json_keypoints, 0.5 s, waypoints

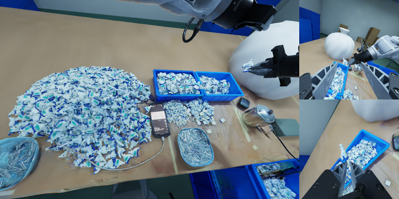R 394 -515 227, 62 4 -78, -63 -56 -53, 5. L 415 -365 363, 3 -96 -27, -94 -12 31, 59. Camera 152 -21 470, 47 -20 -86, -15 -98 15
{"right": {"points": [318.7, -520.5, 320.4, 401.6, -508.4, 233.5, 385.7, -522.5, 220.0]}, "left": {"points": [410.6, -249.6, 394.7, 377.2, -369.8, 374.8, 451.9, -360.6, 350.6]}}

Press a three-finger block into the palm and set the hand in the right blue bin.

{"right": {"points": [384.6, -586.3, 252.6, 408.8, -591.2, 134.7, 391.8, -601.5, 133.3]}, "left": {"points": [410.7, -249.6, 394.7, 376.9, -369.8, 374.8, 452.1, -360.6, 350.5]}}
